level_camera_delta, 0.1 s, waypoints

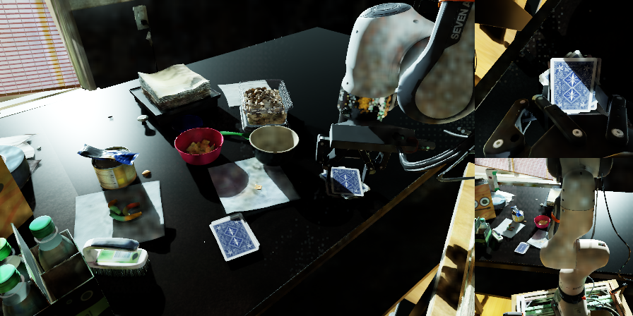R 222 463 528, 1 100 0, -98 0 18, 72. Camera 480, -2 61 80, 100 3 0

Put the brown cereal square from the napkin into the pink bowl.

R500430500500500500500
